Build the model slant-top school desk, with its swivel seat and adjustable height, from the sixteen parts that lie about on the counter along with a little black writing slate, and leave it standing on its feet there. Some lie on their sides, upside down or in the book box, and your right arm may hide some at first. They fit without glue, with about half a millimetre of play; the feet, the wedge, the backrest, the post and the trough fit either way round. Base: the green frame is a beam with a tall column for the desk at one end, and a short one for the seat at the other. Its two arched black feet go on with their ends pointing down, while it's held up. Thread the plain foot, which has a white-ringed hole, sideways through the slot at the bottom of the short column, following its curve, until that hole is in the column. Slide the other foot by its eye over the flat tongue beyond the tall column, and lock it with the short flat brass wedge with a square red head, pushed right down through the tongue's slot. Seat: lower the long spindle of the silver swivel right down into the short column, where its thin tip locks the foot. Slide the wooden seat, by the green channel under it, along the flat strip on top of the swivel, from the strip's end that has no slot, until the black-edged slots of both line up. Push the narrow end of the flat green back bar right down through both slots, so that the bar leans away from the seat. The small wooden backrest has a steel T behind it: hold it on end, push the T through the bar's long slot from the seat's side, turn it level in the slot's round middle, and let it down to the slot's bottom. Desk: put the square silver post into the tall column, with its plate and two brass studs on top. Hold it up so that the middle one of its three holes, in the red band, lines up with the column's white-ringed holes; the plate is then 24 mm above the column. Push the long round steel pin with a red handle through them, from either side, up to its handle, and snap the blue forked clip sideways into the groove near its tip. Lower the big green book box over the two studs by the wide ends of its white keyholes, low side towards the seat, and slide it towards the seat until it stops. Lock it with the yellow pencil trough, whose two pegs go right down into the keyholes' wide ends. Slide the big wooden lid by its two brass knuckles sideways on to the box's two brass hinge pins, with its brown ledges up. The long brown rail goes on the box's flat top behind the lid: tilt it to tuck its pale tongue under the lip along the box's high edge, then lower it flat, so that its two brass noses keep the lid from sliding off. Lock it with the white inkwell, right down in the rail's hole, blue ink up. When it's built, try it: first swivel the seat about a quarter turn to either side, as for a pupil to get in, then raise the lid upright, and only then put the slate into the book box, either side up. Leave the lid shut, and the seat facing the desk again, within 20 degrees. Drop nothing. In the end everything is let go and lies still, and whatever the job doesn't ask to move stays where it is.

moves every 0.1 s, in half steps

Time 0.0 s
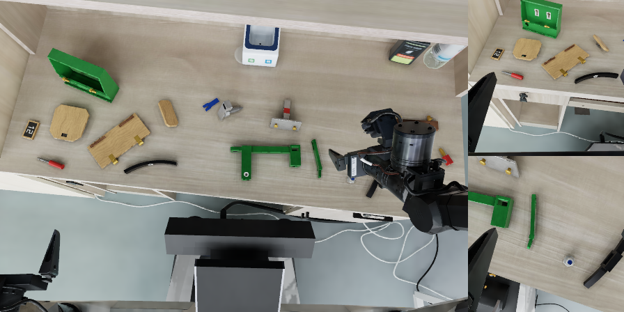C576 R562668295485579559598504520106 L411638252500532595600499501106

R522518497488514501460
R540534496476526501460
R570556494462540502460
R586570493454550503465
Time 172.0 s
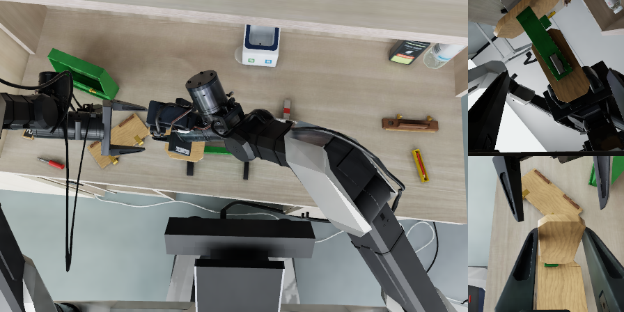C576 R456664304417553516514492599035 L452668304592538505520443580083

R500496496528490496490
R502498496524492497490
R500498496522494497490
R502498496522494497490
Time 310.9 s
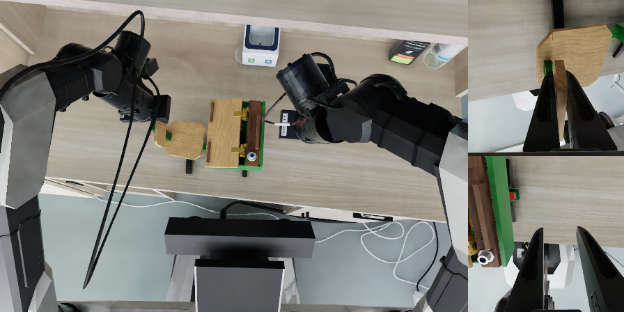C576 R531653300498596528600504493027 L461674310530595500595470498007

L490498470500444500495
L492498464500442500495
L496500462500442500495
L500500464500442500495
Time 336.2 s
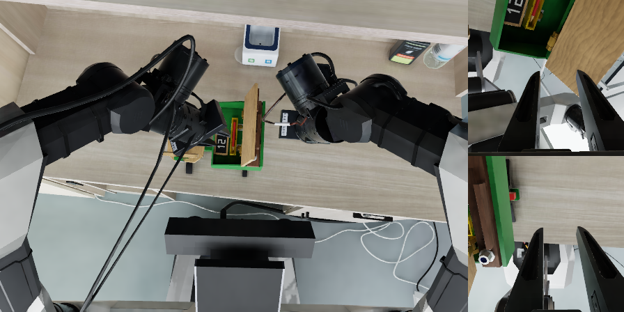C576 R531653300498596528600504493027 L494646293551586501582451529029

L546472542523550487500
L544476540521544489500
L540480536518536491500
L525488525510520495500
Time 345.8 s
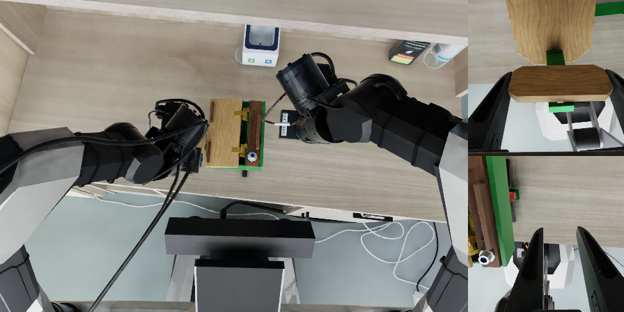C576 R531653300498596528600504493027 L471673291505596529599499485075

L478500505500542500490
L474500507500552500490
L471500514500554500490
L471500516500554500490
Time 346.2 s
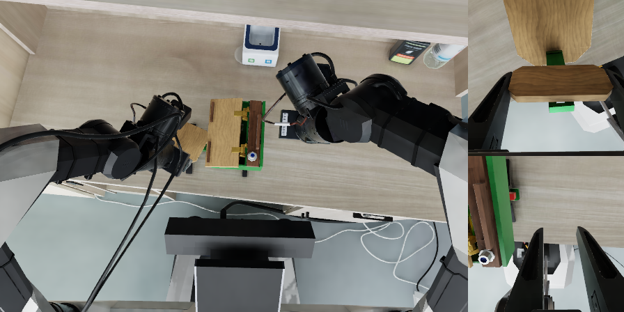C576 R531653300498596528600504493027 L467673293515596524586499449075

L475498517500554500490
L477500519500554502490
L477500521498554502490
L481502523498554502490
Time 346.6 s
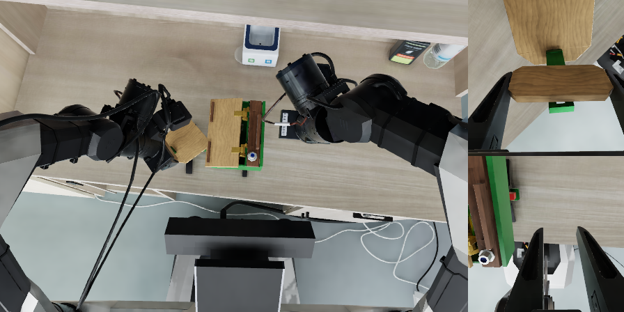C576 R531653300498596528600504493027 L462673295524596516557499418075

L483502527498554500490
L487502527498554500490
L490502529498554502490
L494502528498556502490
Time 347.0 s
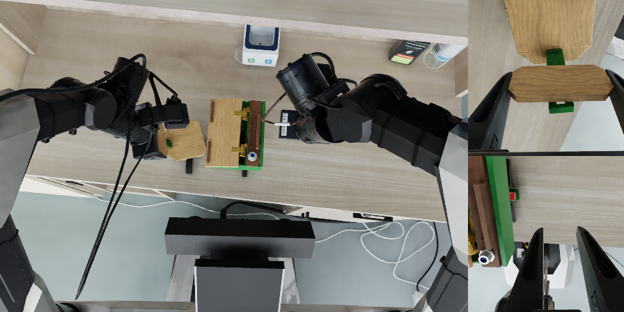C576 R531653300498596528600504493027 L460673300528596504518499402075

L497502526498546500490
L499502522498536500490
L501502514500524500490
L503502510500514500490
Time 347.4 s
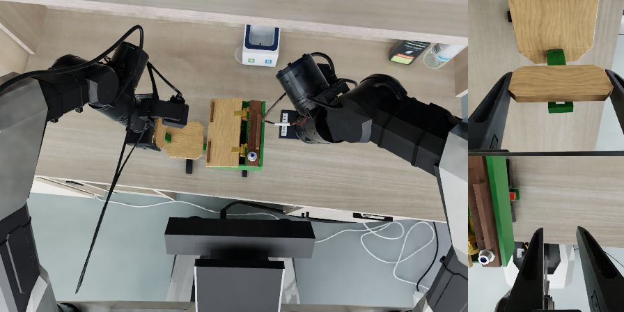C576 R531653300498596528600504493027 L460673304528596496490499400075

L502500504498508500490
L502502504498506500490
hold
hold
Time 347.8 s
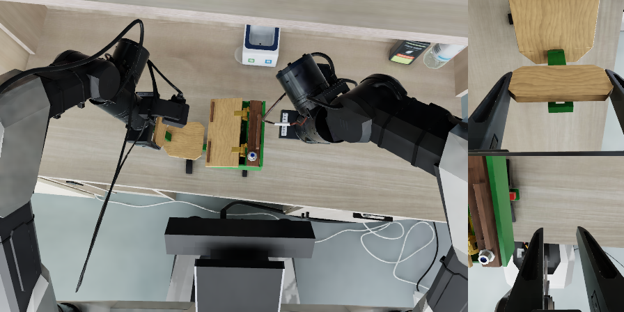C576 R531653300498596528600504493027 L460673305528596495486499401075

hold
hold
L500502498500500502514
L500502498500500502507
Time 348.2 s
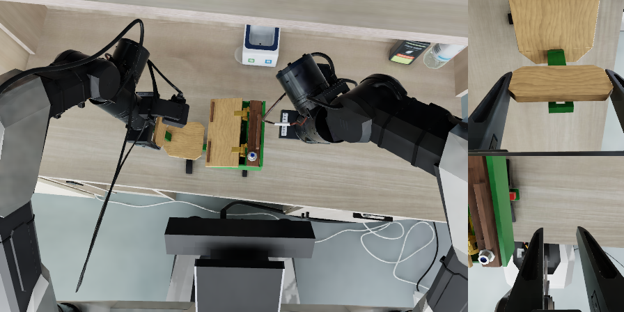C576 R531653300498596528600504493027 L460673305528596495486499401080

L502500498500500500505
hold
hold
hold
L498486502
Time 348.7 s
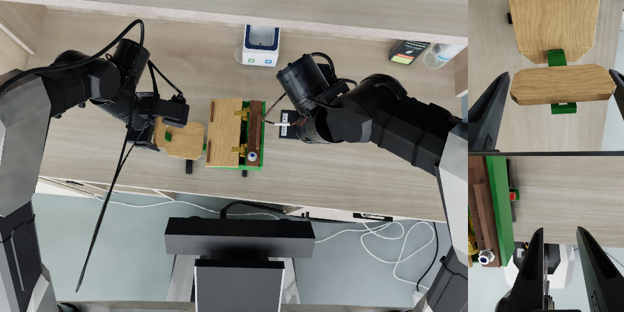C576 R531653300498596528600504493027 L460673305527596494486498401082

L494474502
L488458505
L486446507
L467448512506492500500
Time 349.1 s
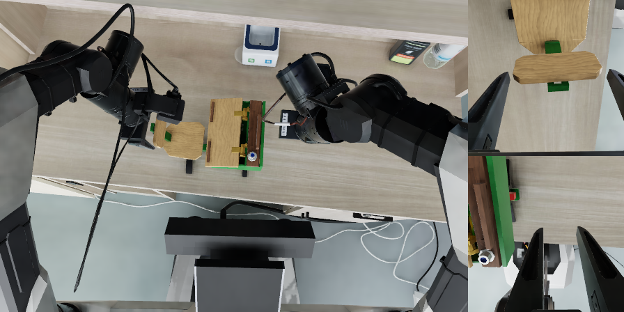C576 R531653300498596528600504493027 L458668305527596493485497401082

L451454515510484501500
L423464518516468503500
L407472521520458507500
L411480517518462507500
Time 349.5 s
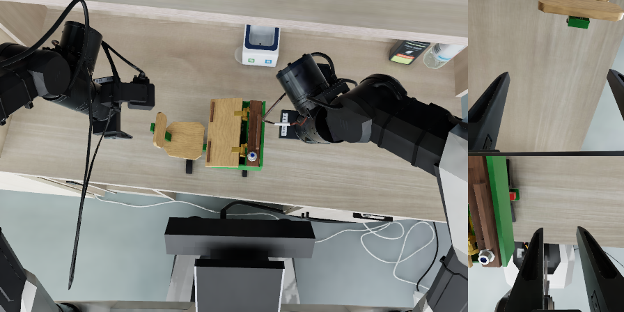C576 R531653300498596528600504493027 L444660309524596511507509401082

L427482512516470505500
L456490506510482503500
L476494501504490502500
L490496501
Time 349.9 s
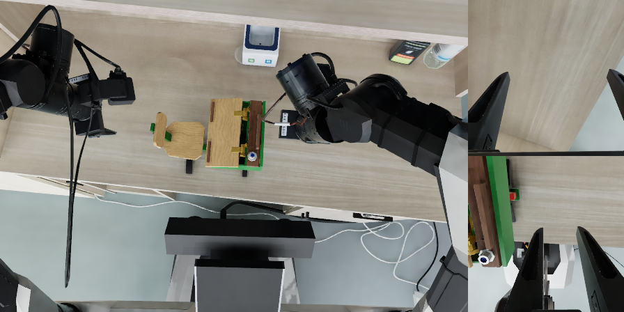C576 R531653300498596528600504493027 L436658311521596519518515403082

L494498500
L496498500
hold
hold
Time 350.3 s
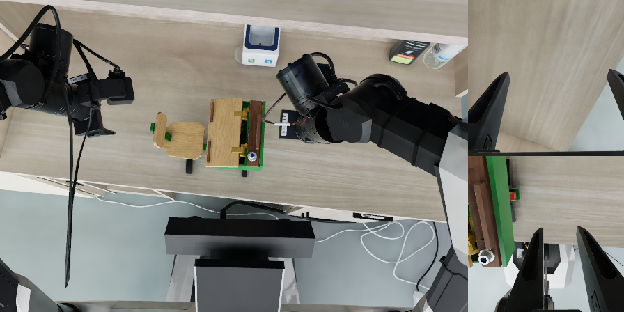C576 R531653300498596528600504493027 L436658311521596519518515403082

hold
hold
hold
hold
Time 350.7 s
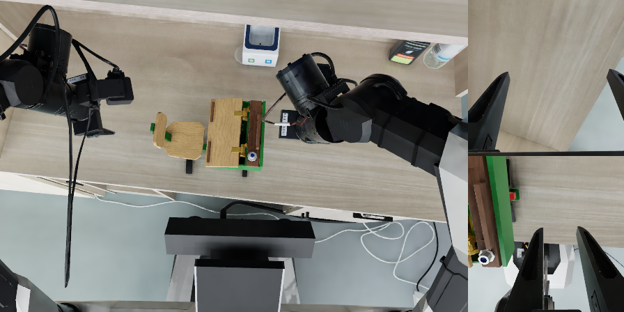C576 R531653300498596528600504493027 L436658311521596519518515403082

hold
hold
hold
hold
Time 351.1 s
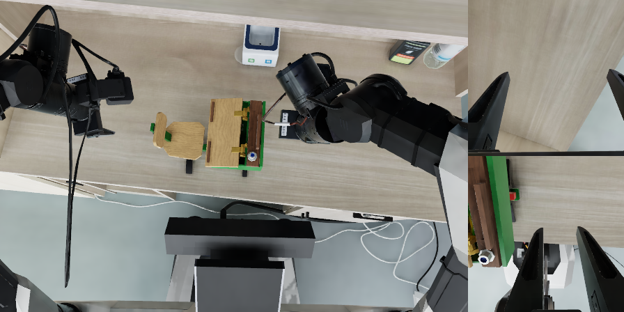C576 R531653300498596528600504493027 L436658311521596519518516403082

done
